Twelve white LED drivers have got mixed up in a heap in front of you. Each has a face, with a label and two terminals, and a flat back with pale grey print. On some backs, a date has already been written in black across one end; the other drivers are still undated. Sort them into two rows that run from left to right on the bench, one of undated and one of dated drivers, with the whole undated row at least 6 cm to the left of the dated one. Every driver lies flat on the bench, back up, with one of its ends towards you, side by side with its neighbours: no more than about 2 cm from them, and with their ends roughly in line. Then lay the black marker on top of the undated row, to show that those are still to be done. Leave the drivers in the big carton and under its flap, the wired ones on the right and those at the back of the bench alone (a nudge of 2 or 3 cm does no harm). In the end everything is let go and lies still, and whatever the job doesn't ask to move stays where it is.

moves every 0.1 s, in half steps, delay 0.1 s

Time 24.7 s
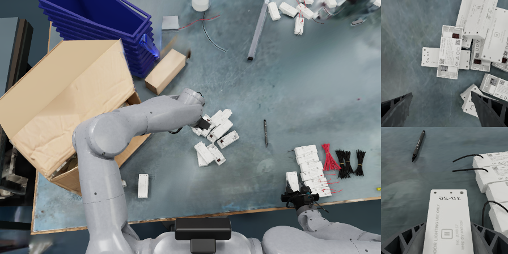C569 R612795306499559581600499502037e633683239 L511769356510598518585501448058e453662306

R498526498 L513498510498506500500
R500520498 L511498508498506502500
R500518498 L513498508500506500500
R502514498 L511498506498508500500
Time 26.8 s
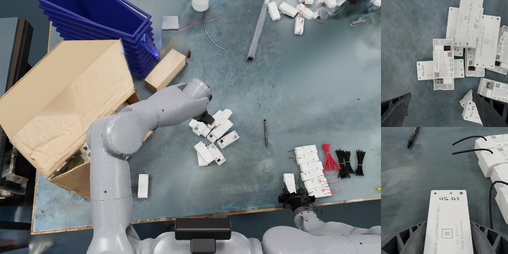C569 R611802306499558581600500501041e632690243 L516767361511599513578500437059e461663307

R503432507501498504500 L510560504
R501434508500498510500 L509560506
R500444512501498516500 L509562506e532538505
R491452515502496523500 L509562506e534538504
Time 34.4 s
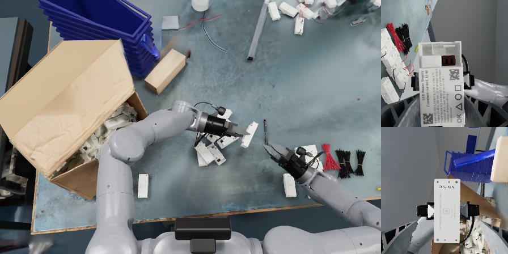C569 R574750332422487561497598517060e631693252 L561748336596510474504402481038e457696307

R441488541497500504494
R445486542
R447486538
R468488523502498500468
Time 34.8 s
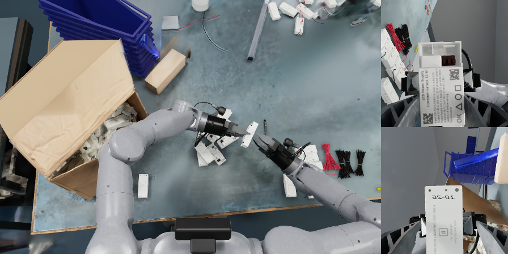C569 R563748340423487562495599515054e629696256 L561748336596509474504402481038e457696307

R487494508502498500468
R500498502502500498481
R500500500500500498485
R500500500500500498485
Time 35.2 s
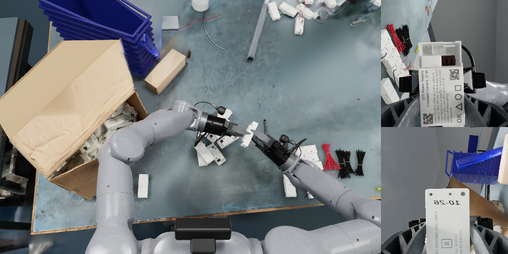C569 R561747342422486561494599516037e629696257 L561748336596510474504402481038e457697307

R500502500500500498485
L500498498498500498517
L500498498498500498517
L500500500500500500512
L498504500
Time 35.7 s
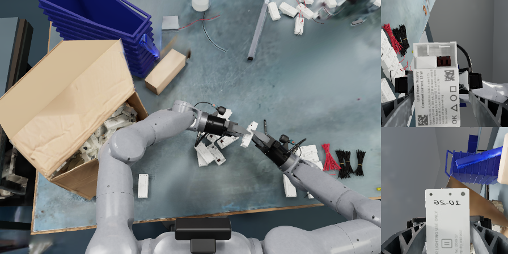C569 R560747342422486561495599516037e629696257 L561747336596508474503402481052e457697307

L498504500
L497504504
L497504506
R516502486499500496490 L472502512
R535506473497498491490 L446500518
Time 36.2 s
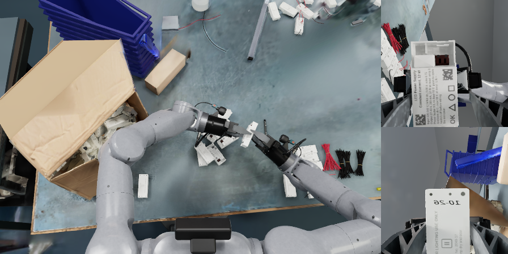C569 R561747342422487561496599516037e629696257 L561746336596507473502402481053e457696307

R542518468493498479490 L436502522503500507500
R542524468491496468490 L440504519504500511500
R539524470491496466490 L457506515511502518500
R539524472491496466490 L465510515516502527500
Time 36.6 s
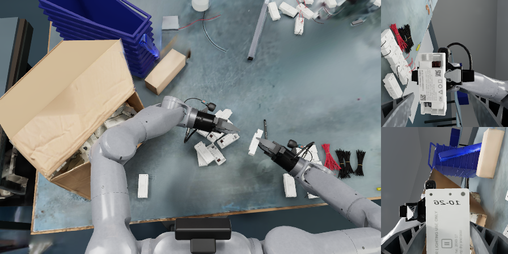C569 R568752335419504559513599511037e632690250 L550746339595512473507402479053e452693307

R535526471489496466490 L473512514518504529500
R535524473491496466490 L473514514518504529500
R533524471491496466490 L475518514518502529500
R533526473491496466490 L475518514518502529500
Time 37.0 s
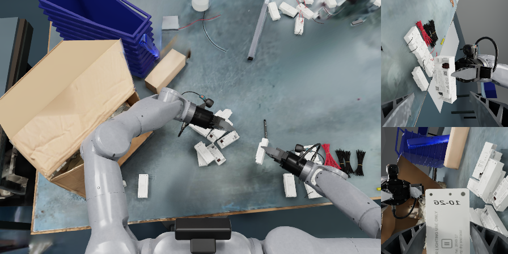C569 R574759329421530554538592505037e633684242 L546748341590534473524409467053e449684307

R531526473491496466490 L477520517518504529500
R529526472491496466490 L479520517518504529500
R529526470491496468490 L483522516518504529500
R529528470489494468490 L484522514518504529500
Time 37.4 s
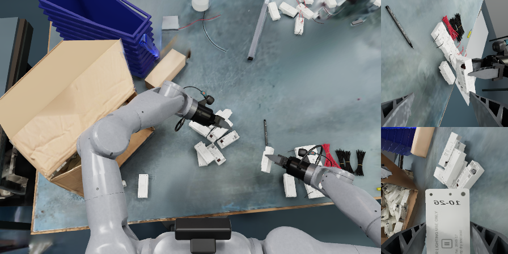C569 R581767322430553548560580500037e633679235 L542752344581554477541420456053e450676307

R529528472489494466490 L484524514518504529505
R529528474491494466490 L484524514518504529505
R527528472491494466490 L483522516517504531500e533462499
R525530470491496466490 L485522516517504531500e537462498
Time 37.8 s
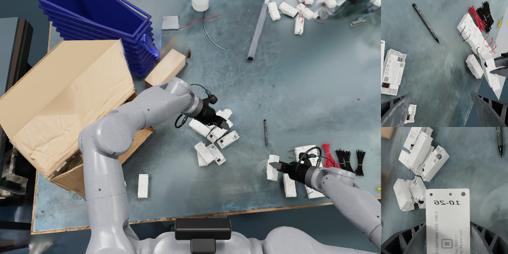C569 R587774316445573541579561497037e633677231 L540757347568572483554436446057e454670307

R523530471491496468490 L485524516519504530500
R523534469489494468490 L486524514518504529500
R519536471489494466490 L486522514518504529500
R513538472489494466490 L488522514518504529500
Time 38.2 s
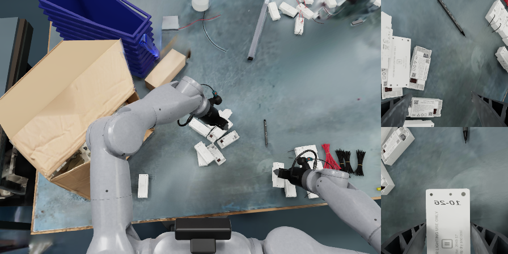C569 R594781311465587534592538496037e633676231 L538761349551586491564455437057e461664307

R506542475489492468490 L488520514518504529500
R506544477487492467490 L488518512518504529500
R501548480487492469490 L488514510518504529500
R496546485488492474490 L490512509516504527500e551480488
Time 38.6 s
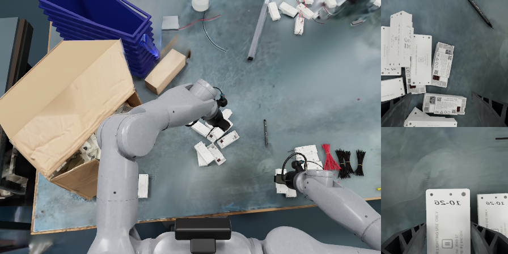C569 R599790306489596526599512498037e633679235 L536765351533595501569477432057e469661306

R492534489493494483490 L493508507511502518500e540484490
R491528492495496493490 L490506511511502518505
R495528495 L488506512513502520505
R502526498498500498490 L492504511511504518500
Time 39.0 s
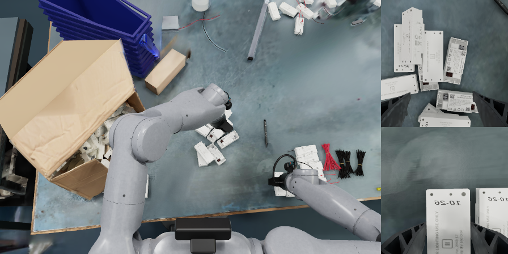C569 R598796305499598521600501501037e633683241 L536767352519598508570492429061e477658304

R501518496 L492502509508502511500
R501514496 L492500509505500505500
R501514496 L493500507
R501514496 L493500507
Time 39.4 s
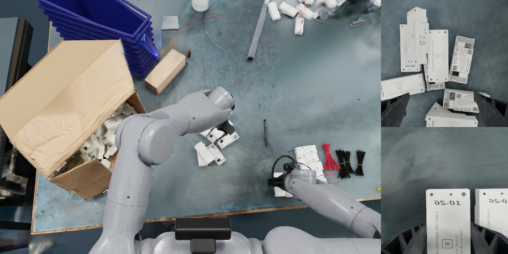C569 R599799305500598521600500500037e633684243 L536767352514598511569498428062e480657303

R499514496 L493500507
R498514498 L493500507
R496514497 L493500507
R496510497 L495500505
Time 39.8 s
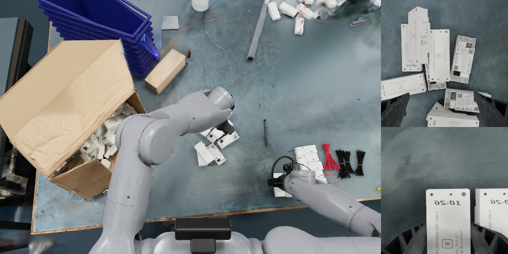C569 R599802305500598521600500500037e633685244 L535767353513598512569499428062e480657303

R497506495498498500514
R498504498
R498504498
R500504498500500500492
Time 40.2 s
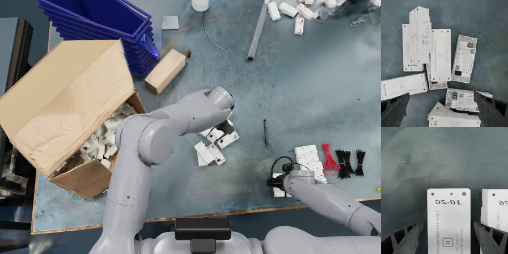C569 R599802305500598521600500501049e633686245 L535767353513598512569499428062e480657303

R499502496500500500491
R499502496498500500494
R499502496
R499502496
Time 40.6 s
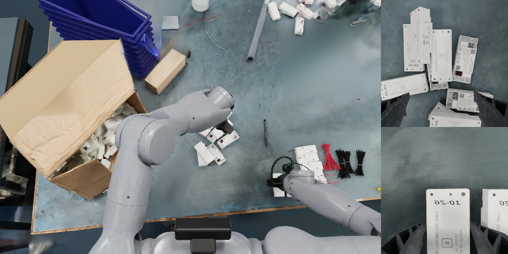C569 R599802305500598521600500501041e633686245 L535767353513598512569500428062e480658303

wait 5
L504524503
L507546505
L508562501
L510564502
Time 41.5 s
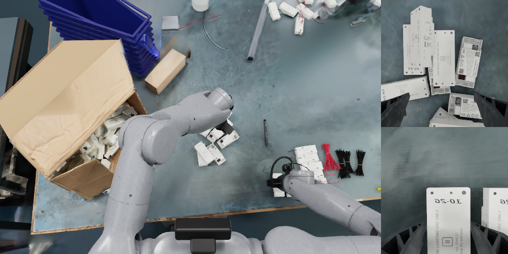C569 R599803305500598521600500501041e633686245 L535773355513598513570500428062e481662304

L510564500
L512564500
L512562502e505568505
L510562500e504570503
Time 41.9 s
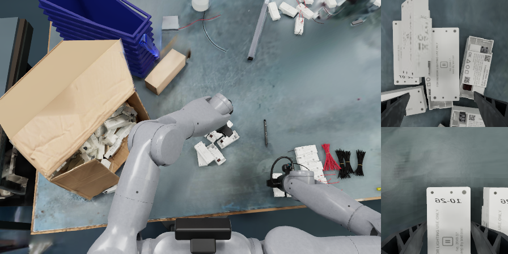C569 R599803305500598521600500501041e633686245 L536785357513598513569501428062e484673305

L513554496
L511544498
L509530497
L505522497
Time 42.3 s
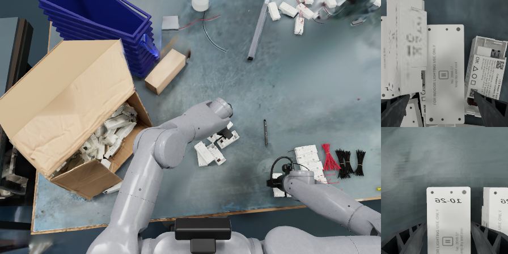C569 R599803305500598521600500501041e633686245 L538795357513598513570500428062e486684305

L505512495498500500461
L503506494498500502461
L503502494498500500475
L503500496500500500486e494504501
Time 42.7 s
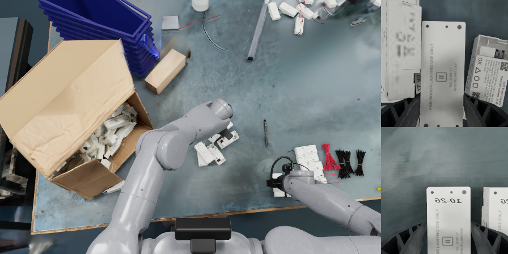C569 R599803305500598521600500501041e633686245 L538797358512598512570500428037e486686305

L503500496500500500486
L505502493498500498486
L503480492
L503460494
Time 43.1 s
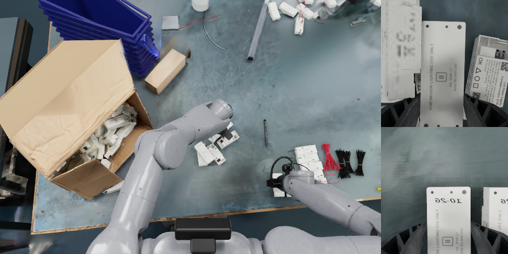C569 R599803305500598521600500501041e633686245 L538796357512598513570500428037e485685305

L490430486
L476414474
L465414464
L460422459
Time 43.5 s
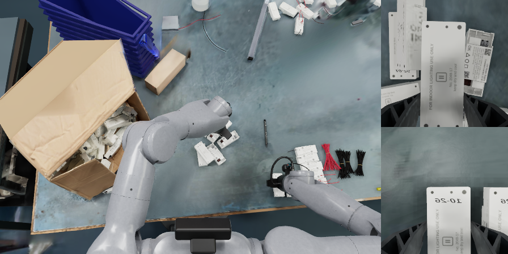C569 R599803305500598521600500501041e633686245 L534783353512598513570500428037e479672307

L476454472
L495482491
L505498497
L505498497
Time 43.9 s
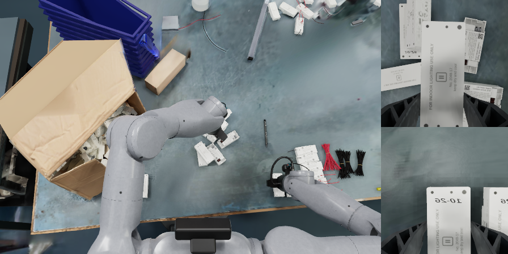C569 R599803305500598521600500501041e633686245 L530776349512598513570500428037e473662306

L505498497
L505498497
L504498499
L504498499
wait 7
R500472500 L483504483498492500490
R500444500 L465506466498486500490
R500428514506504503500 L451508453500484502490
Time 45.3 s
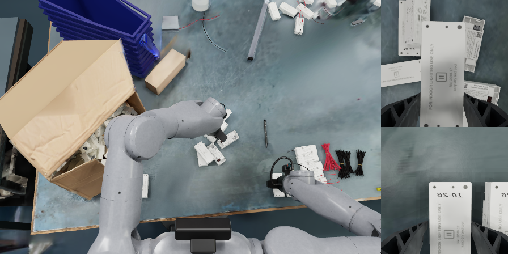C569 R598800303500598519600500501041e633685243 L529776347513598512572499431037e471661306

R497428518508508503500 L445510451500482502490
R483442528507512505500 L443510450498482502490
R467454539509516508500 L443510450498482502490
R458462548509516508500 L443510450500482502490
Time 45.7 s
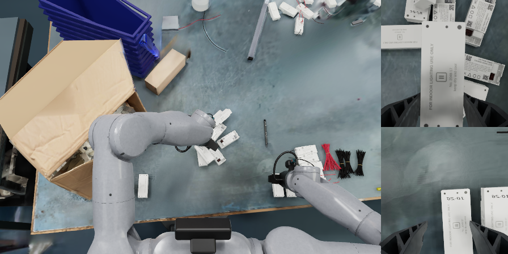C569 R596788306498598522600503494041e633681239 L519778338511598514581499441037e464657305

R450468548509514510500 L444510448500482502490
R449472550509512510505 L444510448498482502490
R449476550509512508505 L443510450498482502490
R447478552509514508500 L443510450500482502490
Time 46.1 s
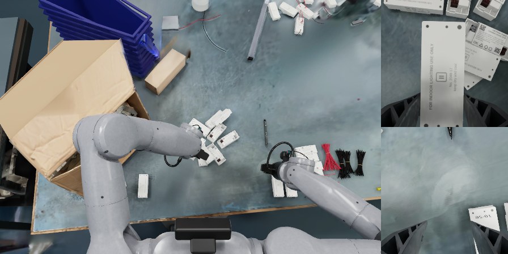C569 R587782315495596527598510483043e633683243 L508779328509598515588499452037e456654303

R445478550509514510500 L444510448500482502490e447504491
R447476550509514510500 L444510446498482502490e442508493
R450478548509514510500 L448510445496482499490
R449478550509514510500 L446512447498482500490
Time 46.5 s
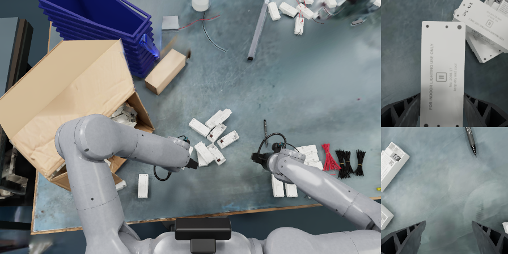C569 R576779324492594532595517472045e632687251 L498781318507598516593500464037e447654301

R449478550509514508500 L444510448498482502490
R449478550509514508506 L444510446498482502490
R448478548507514509506 L446510449498482502490e448514485
R448478548509514510500 L448514447498482502490e448520485
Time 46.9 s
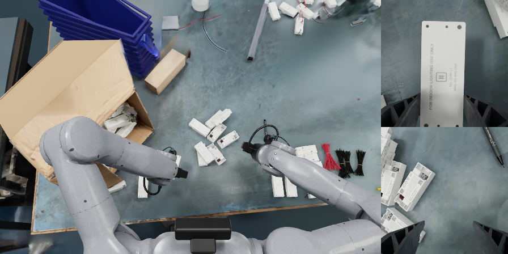C569 R567775333491592537590524463049e629691260 L487783309504599516597500476037e439654299

R447478550509514510500 L452518446498480500490
R450480545507514509500 L452524444498482502490
R454478543509514510500 L454530446496482501490
R459482538509514510500e479526527 L461542455496482501490
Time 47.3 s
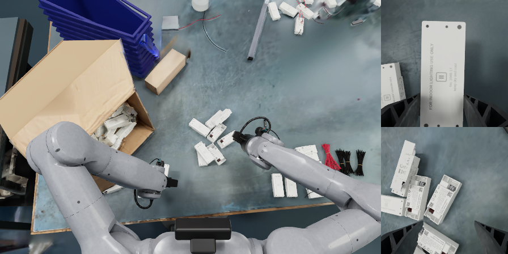C569 R557772341489590542583531454050e625694268 L478786299502599517599500490037e431659297

R466484533507514507500e482524523 L469550465498482502490
R479494517503510505500 L482536477498488502490
R481494515505510507506 L490532486
R483492519505514507506 L493536495498496500490
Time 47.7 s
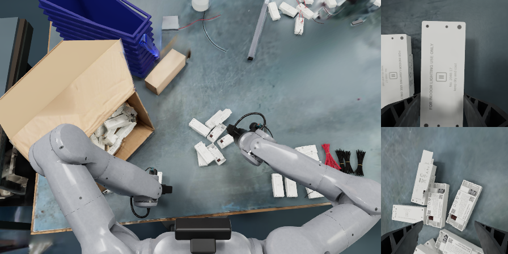C569 R551769346489588547577537449052e622698273 L473794294500599516600500499037e429666298

R485494516503508505500 L493526493
R485492516505508507500 L493522495
R485492518507514509500 L494522497
R488494512503510505500 L493516495
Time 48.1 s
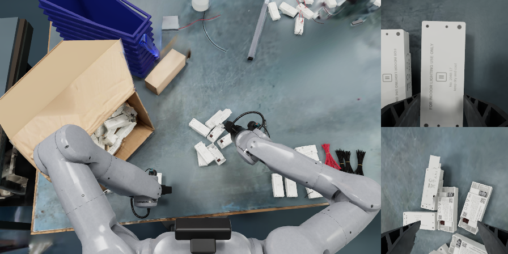C569 R548768349489586551571542444056e620700275 L473799294500599516600500501037e430670299

R488494510503508505500 L495512495
R490492514507512507500 L496512497
R490494511505510507500 L496510497
R490496509503508505500 L499506496500500500514
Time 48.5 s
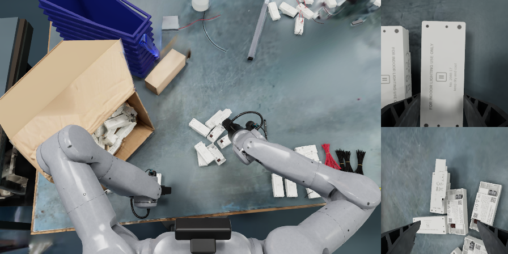C569 R546767351490584554565546440056e619701276 L472801294500599515600500501037e430672300

R492494511505510507500 L499502496500500500505
R492496509505510507500 L497502495
R492496509505512507506 L497502495
R490494511507514507506 L497502495
